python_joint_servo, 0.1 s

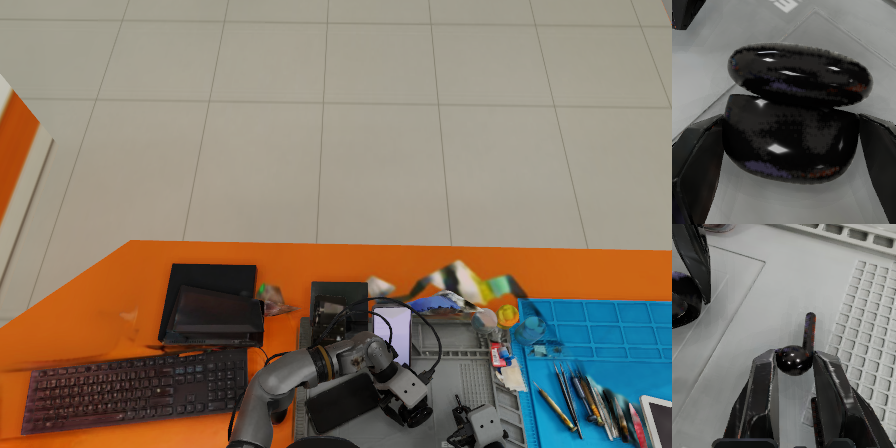R joints 37 -27 -33 -37 21 33 49, 174 -244 25, 72 32 -61, 40 -92 -2, 17. L joints -79 6 -84 34 -38 3 -66, 178 -149 20, -53 -53 -66, -70 71 0, 61. Camera 30 -11 1066, 47 2 -88, 3 -100 -1
right.servo_j([0.649, -0.467, -0.580, -0.644, 0.363, 0.570, 0.859])
right.gripper.move(0.017)
left.servo_j([-1.386, 0.108, -1.458, 0.588, -0.669, 0.058, -1.143])
left.gripper.move(0.061)

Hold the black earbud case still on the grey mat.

right.servo_j([0.652, -0.547, -0.622, -0.609, 0.383, 0.507, 0.971])
right.gripper.move(0.002)
left.servo_j([-1.300, 0.196, -1.409, 0.433, -0.741, 0.132, -0.982])
left.gripper.move(0.050)
